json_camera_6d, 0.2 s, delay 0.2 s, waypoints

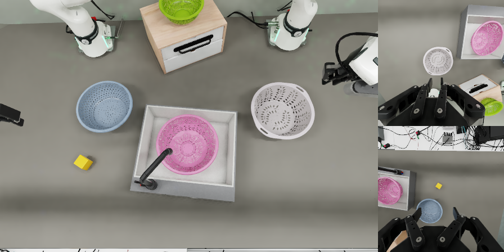R -523 -4 645, 6 33 94, -100 7 4, 89. L 415 -133 654, -2 14 99, -100 -7 -1, 28. Camera 1026, -4 -34 -94
{"right": {"position": [-0.523, -0.004, 0.645], "rotation": [0.048, 0.942, -0.333, -0.997, 0.066, 0.044], "gripper": 0.089}, "left": {"position": [0.415, -0.133, 0.654], "rotation": [-0.072, 0.987, -0.146, -0.997, -0.074, -0.009], "gripper": 0.028}}

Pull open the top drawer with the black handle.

{"right": {"position": [-0.523, -0.004, 0.645], "rotation": [0.048, 0.942, -0.333, -0.997, 0.066, 0.044], "gripper": 0.089}, "left": {"position": [0.369, -0.164, 0.692], "rotation": [-0.211, 0.969, -0.125, -0.973, -0.221, -0.071], "gripper": 0.029}}
